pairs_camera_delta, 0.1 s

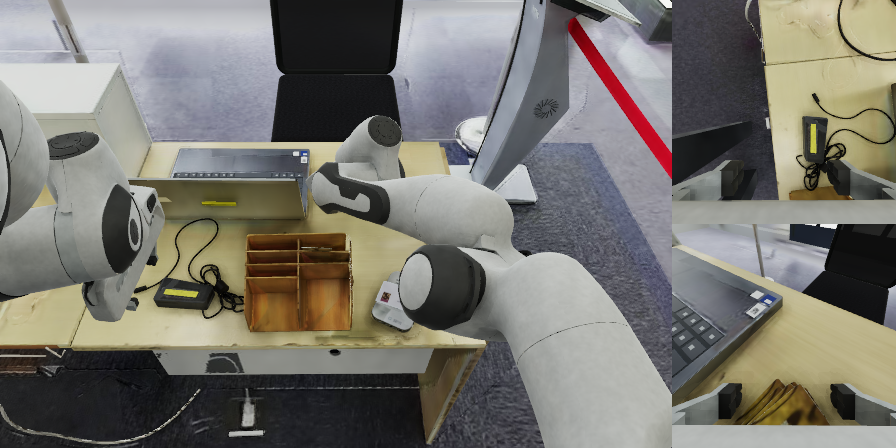R 5 -118 1137, -31 20 93, 82 -44 37, 77. L -317 91 755, -1 65 76, 10 -75 65, 73. Camera 807, 1 -65 -76

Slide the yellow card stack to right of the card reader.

R: position x=+7 y=+3 z=-3 rotation rx=-1.6 ry=+0.1 rz=-0.8 grip=+1 | L: position x=+0 y=+0 z=+0 grip=+1
